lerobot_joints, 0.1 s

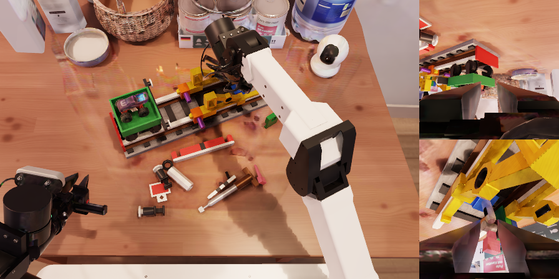R joints 26 146 140 -64 20 53, 523 -84 80, 43 -14 -89, 46 88 8, 20. L joints -22 31 22 -27 -8 -7, 229 240 130, 80 -13 -58, 17 99 0, 20. Camera 3 -4 784, 45 -2 -90, 2 -100 3
{"right_j1.pos": 26.1, "right_j2.pos": 146.0, "right_j3.pos": 139.8, "right_j4.pos": -64.4, "right_j5.pos": 20.2, "right_j6.pos": 52.7, "right_grip.pos": 23, "left_j1.pos": -22.4, "left_j2.pos": 30.9, "left_j3.pos": 22.1, "left_j4.pos": -26.7, "left_j5.pos": -8.4, "left_j6.pos": -6.8, "left_grip.pos": 23}

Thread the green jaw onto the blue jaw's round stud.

{"right_j1.pos": 26.1, "right_j2.pos": 147.5, "right_j3.pos": 140.4, "right_j4.pos": -63.5, "right_j5.pos": 20.2, "right_j6.pos": 52.6, "right_grip.pos": 22, "left_j1.pos": -22.4, "left_j2.pos": 30.9, "left_j3.pos": 22.1, "left_j4.pos": -26.7, "left_j5.pos": -8.4, "left_j6.pos": -6.8, "left_grip.pos": 23}
